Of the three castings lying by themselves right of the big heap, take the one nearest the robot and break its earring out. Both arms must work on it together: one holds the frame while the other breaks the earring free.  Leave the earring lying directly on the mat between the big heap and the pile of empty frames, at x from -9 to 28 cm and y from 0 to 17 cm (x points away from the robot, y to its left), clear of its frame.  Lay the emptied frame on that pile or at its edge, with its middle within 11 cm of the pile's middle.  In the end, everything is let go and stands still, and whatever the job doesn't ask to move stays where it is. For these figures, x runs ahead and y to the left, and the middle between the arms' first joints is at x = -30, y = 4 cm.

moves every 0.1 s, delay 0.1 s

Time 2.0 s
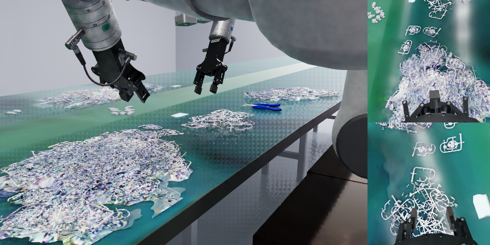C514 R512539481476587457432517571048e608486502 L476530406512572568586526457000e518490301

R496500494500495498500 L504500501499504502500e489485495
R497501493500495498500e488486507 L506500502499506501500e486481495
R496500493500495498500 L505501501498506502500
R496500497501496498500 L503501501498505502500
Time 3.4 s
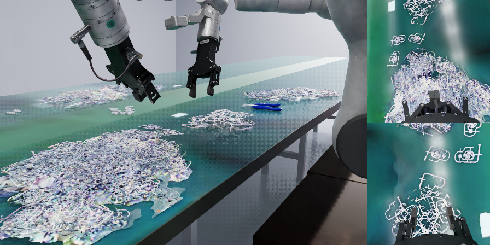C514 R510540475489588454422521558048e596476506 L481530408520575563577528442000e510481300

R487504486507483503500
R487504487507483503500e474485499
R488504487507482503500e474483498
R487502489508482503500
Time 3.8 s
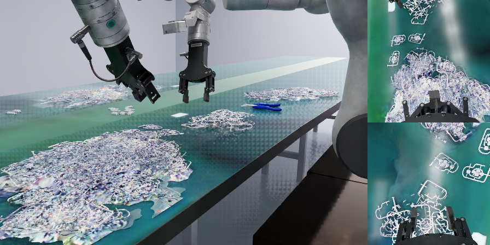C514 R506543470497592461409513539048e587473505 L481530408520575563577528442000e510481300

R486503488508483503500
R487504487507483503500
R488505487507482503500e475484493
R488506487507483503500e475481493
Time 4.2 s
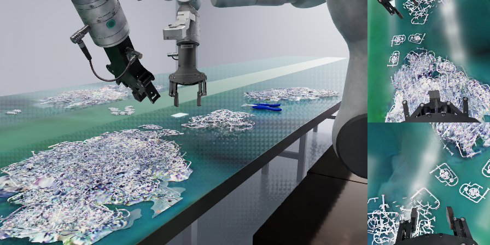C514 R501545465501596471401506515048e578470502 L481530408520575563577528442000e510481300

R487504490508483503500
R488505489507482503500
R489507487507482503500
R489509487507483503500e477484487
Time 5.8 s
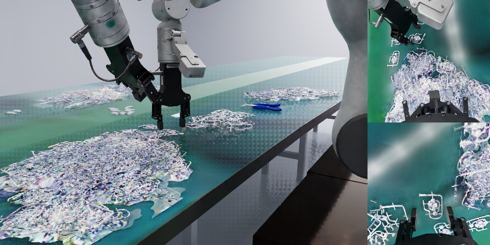C514 R492555455502600497410500455048e556455489 L481530408520575563577528442000e510481300

hold
hold
hold
R500502500
R500505499
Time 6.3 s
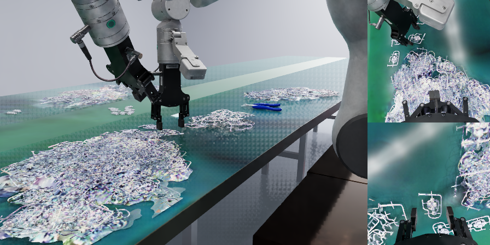C514 R491555455501600498412500453048e555454488 L481530408520575563577528442000e510481300

R500507498
R500505498
R500504499
R500505500e496496496
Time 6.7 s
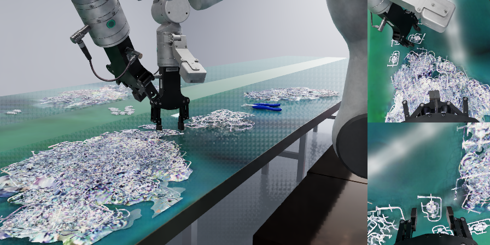C514 R491557454501600498412500453048e555455488 L481530408520575563577528442000e510481300

R500506500e496496496
R499503501
R500504499
R500505499
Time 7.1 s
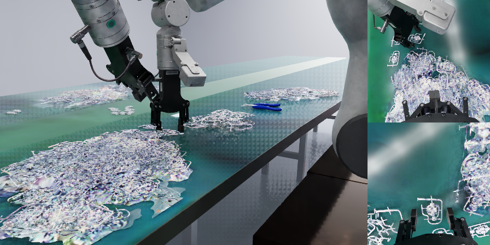C514 R491559455501600498412500453048e554454487 L481530408520575563577528442000e510481300

R500500500
R500500500
hold
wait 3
R501501499500500500460
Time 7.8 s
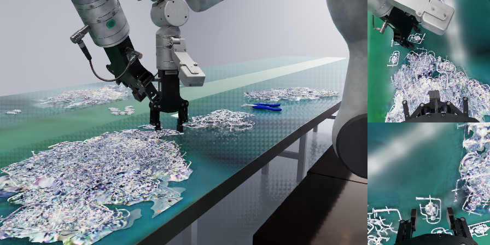C514 R490559455500600498412500453048e554454487 L481530408520575563577528442000e510481300

R500502500500500500460
R500502500500500500464
R500501500500500500469 Le497495499
R500497500500500500469 Le495492499
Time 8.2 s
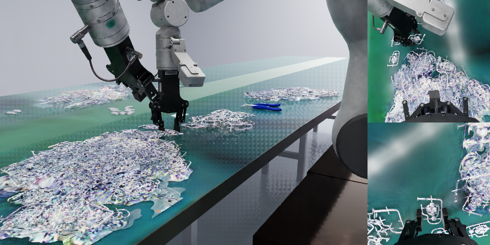C514 R491559455501600498412500453032e554454487 L481530408520575563576528442000e510481300

R501494500500500500469
R500493500498508501490
R498494500496516501490
R499496501495518501490
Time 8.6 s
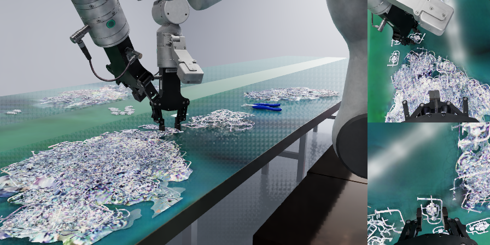C514 R491557454500600497408499460032e555454488 L481530408520575563576528442000e509479299

R500498500494518501490 Le494489498
R500498500494518501490 Le494488498
R500498500494518501490 L499501498
R501497500495518501490
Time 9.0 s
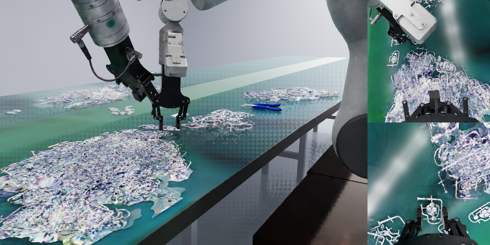C514 R490556454497599489401495486032e559456492 L481530408520575563576528442000e508477299

R501497501495518500490
R501497500494518501490
R500498501494519501490
R502498501495516500490 L502502514e492504510
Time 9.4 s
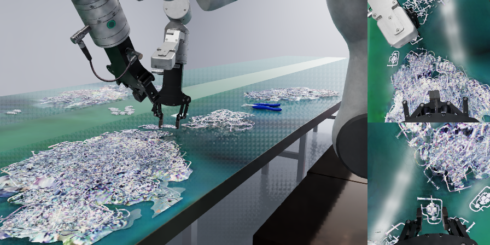C514 R491555454492598483401494514032e563458496 L481531408520575563576528442000e507477299

R501498501496514501490 L505504529e488514521
R501498500496512501490 L506503531
R502499500496512500490 L507503532
R501499501496513500490 L507505534
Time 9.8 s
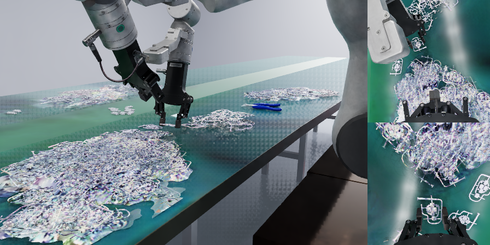C514 R491555454487597479406495534032e568461499 L483532418519576563576528442000e504482306

R501499501497511500490 L508505531
R501499501497512501490 L507506530
R501498500496513501490 L508508533
R503499500496512500490 L508506531
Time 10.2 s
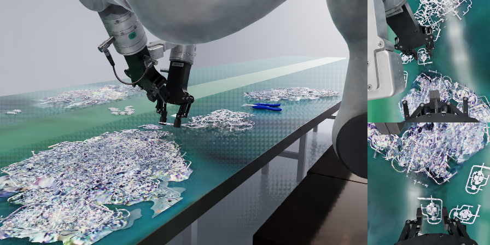C514 R491554454482596477414497551032e572465500 L485535431520576562576528442000e502489316

R502500500496512500490 L507508530e492507526
R502500500496512501490 L506511530e493506526
R502500501496511501490 L506510527
R502500500498506500490 L504506516
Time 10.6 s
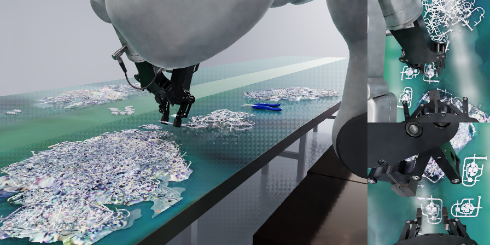C514 R491554455477594475424499565032e576469502 L488539443520575563576528442000e499492326

L503507512
L502510512
L504509512
L503507509
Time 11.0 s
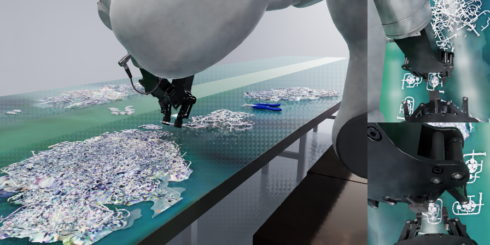C514 R492554455477594475427500568032e578471502 L489542448520575563576528442000e499495331

L502506508
L501505506
L502504506
L501504505
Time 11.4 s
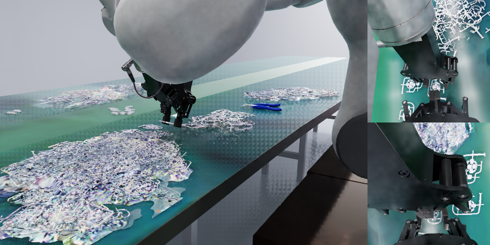C514 R492554455477594475427500568031e578471502 L490544451520575563577528442000e500496334

L501504505
L501504505
L501503504
L501501502
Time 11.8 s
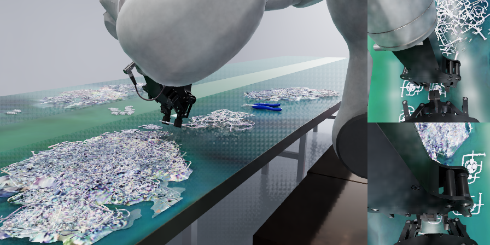C514 R492554455477594475427500568031e578471502 L491545453520575563577528442000e500496336

hold
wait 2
L501502502
L501504503
L501506503
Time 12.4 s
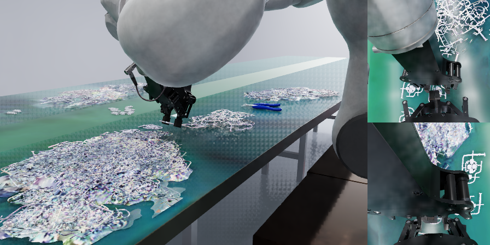C514 R492554455477594475427500568031e578471502 L491546453520575563576528442000e500497336

L501504502
L502504502
L501506502
L502507502
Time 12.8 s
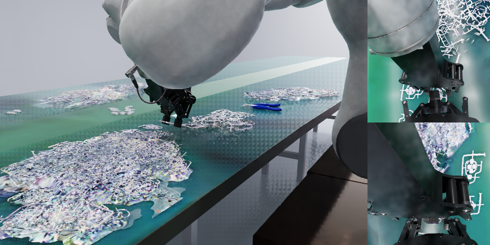C514 R492554455477594475427500568031e578471502 L491547454520575563576528442000e500497337

L502505501
L502505501
L501507501
L501508501
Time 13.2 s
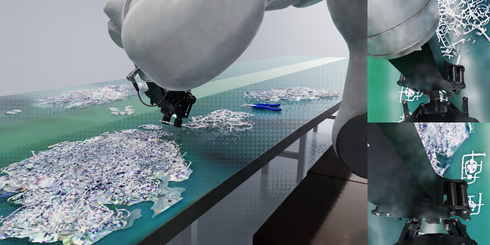C514 R492554455477594475427500568031e578471502 L491549455520575563576528442000e500498338

L501507499
L501505499
L500505498
L500506498
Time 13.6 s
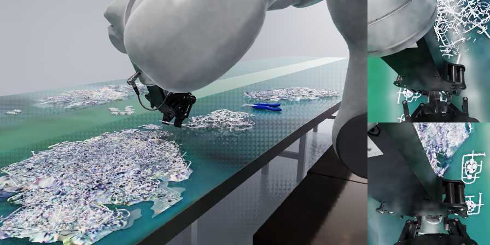C514 R492554455477594475427500568031e578471502 L491551456520575563576528442000e501498338

L500506498
L500506498
L499506498
L500500500
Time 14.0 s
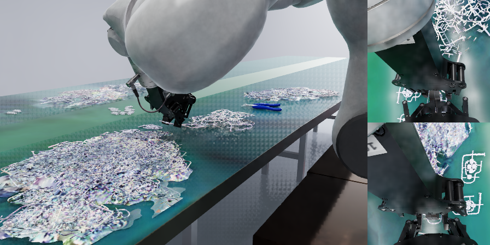C514 R492554455477594475427500568031e578471502 L491552456520575563576529442000e501498338

L500500500500500500500
hold
hold
L499504498
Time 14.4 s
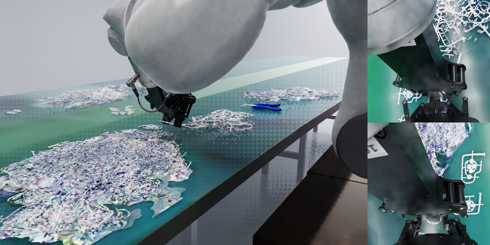C514 R492554455477594475427500568031e578471502 L491551456520575563576529442000e501498339

L499507497
L499506497
L499508496
L499510495
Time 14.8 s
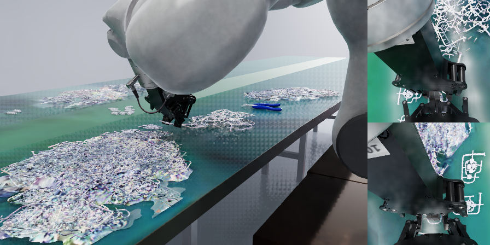C514 R492554455477594475427500568031e578471502 L491552456520574564576530442000e501499338

L499510494
L499508494
L499507495
L499502498
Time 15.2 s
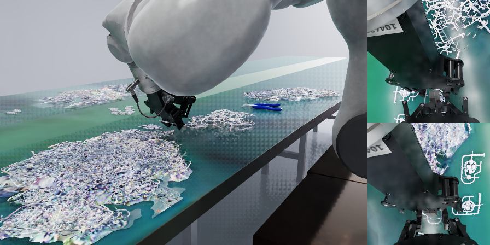C514 R492554455476594475427500568031e578471502 L491554455520575564576529442000e502499338

L499502498
L499502499
L500502499
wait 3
L499487495
L498472490
L498469493
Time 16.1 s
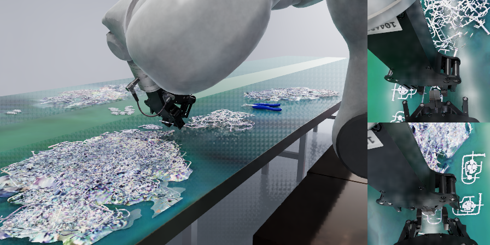C514 R492554454477594475427500568031e578470502 L491552453520575562576528442000e501498336

R512491512503500497490 L494470487
R523481523505500494490 L491470477
R525481528506501495490 L486473473
R526487526507501496490 L488478474
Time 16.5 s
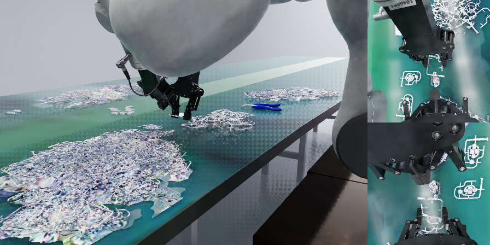C514 R498550460482596479427501568031e581466505 L488541445520575563576528442000e499494329

R523493519505500496490 L491483480
R522496518505500496490 L490485479
R525499519505500496490 L490485477
R523499517504500497490 L489486479
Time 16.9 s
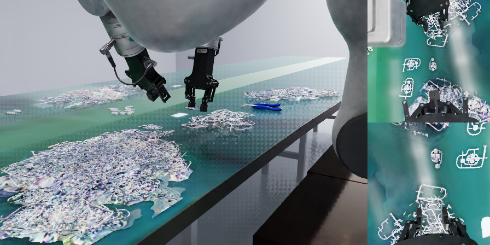C514 R509547468488598487427501568031e586461508 L483535435520575563576528442000e499489321

R519503516504500497490e508487505 L496491490
R515506513504500497490e503488503 L500496498
R510505511503500498490 L503497502
R508504508502500499490 L502497502
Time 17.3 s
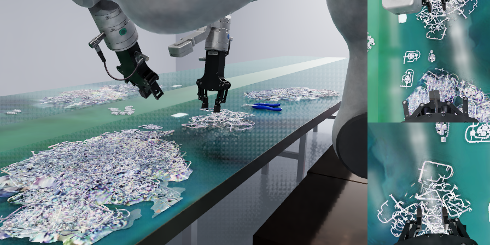C514 R516549473493599492427500568031e589457510 L481533430520575563577528442000e499486317

R507504507502500499490 L502496502e496493498
R506503506 L502496502e495492498
R505502505501500499490 L500498501
R503502504e497491500 L501499501
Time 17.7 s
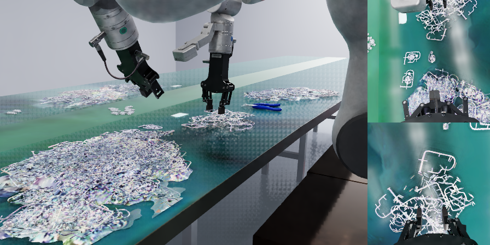C514 R519551476495600494427500568031e590456511 L481532430520575563576529442000e498485316

R501503502e495492500
R498503503
R498505501
R499505500
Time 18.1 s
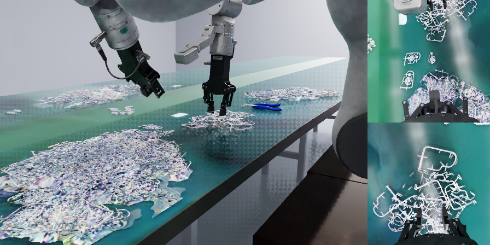C514 R520552477495600494427500568031e590454511 L482532431520575563576529442000e498485316

R500503499
hold
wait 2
R500500500500500500514
R500500500500500500513
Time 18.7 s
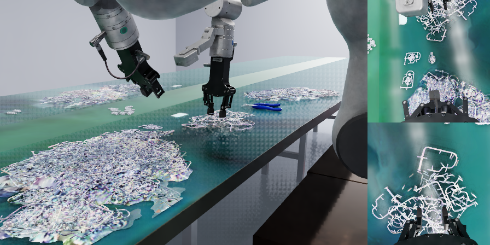C514 R520553477495600494427500568032e589455511 L482532431520575563576529442000e498484316

R500500500500500500511
hold
hold
hold
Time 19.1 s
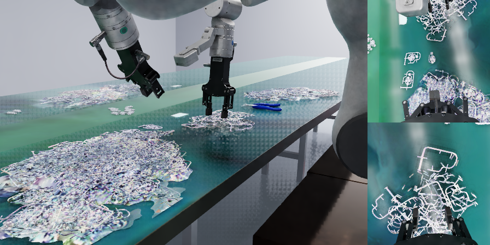C514 R520553477495600494427500568043e590454511 L482532431520575563576529442000e498484316

hold
R500488500498500502500
R500476501496500503500
R500469505496500505500
R501469506496500505500
R503470508496501505500
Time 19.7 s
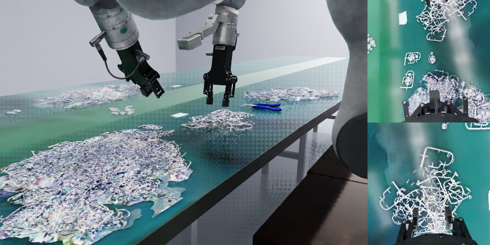C514 R520546477492599490426501568043e594451512 L482532431520575563576529442000e498484316

R503470510496501505500
R503482507498500503500
R500493505
hold
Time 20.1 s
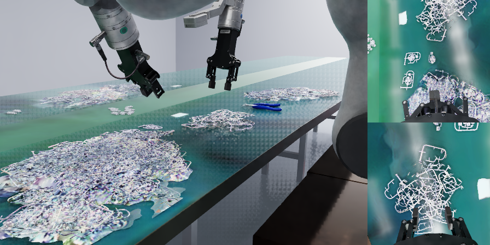C514 R521536480486598485427500568043e603447514 L482532431520575563576529442000e498484316

hold
hold
hold
hold
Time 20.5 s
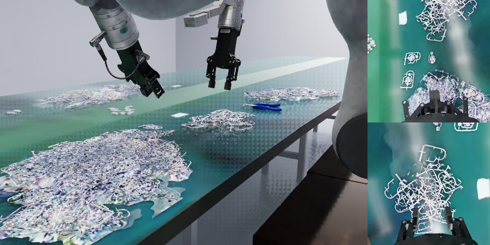C514 R521536480486598485427500568043e603447514 L482532431520575563576529442000e498484316

hold
hold
hold
hold
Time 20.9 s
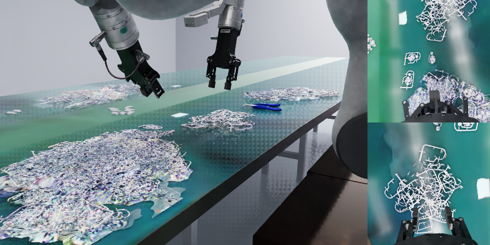C514 R521535480486598485427500568043e603447514 L482532431520575563576529442000e498484316

hold
hold
hold
hold
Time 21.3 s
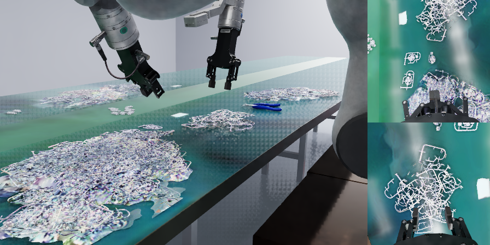C514 R521535480486598485427500568043e603447514 L482532431520575563576529442000e498484316

done
